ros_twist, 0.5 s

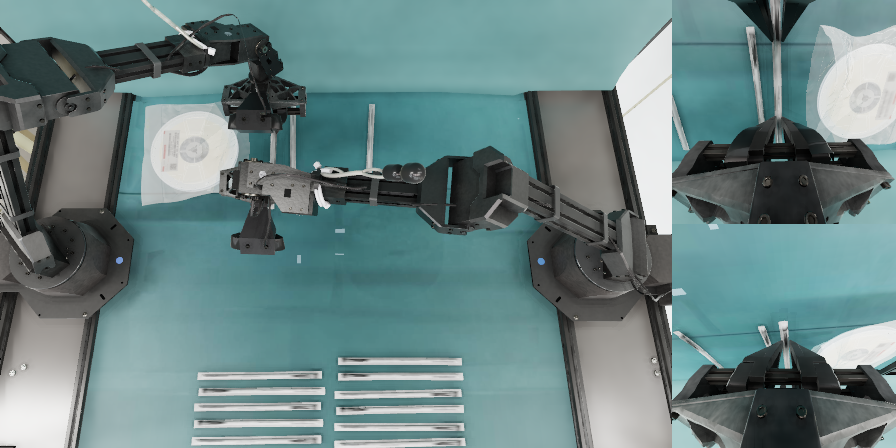R 149 116 37, 31 3 -95, 2 100 4, 7. L 273 117 42, -21 1 -98, 1 100 1, 7. Camera -156 -16 796, 29 1 -96, 1 -100 -1

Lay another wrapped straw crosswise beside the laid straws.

right_twist: {linear: {x: -0.024, y: -0.008, z: 0.009}, angular: {x: 0.00, y: 0.00, z: 0.14}}
right_gripper: {position: 0.005}
left_twist: {linear: {x: -0.024, y: 0.008, z: 0.006}, angular: {x: 0.01, y: -0.01, z: 0.13}}
left_gripper: {position: 0.005}
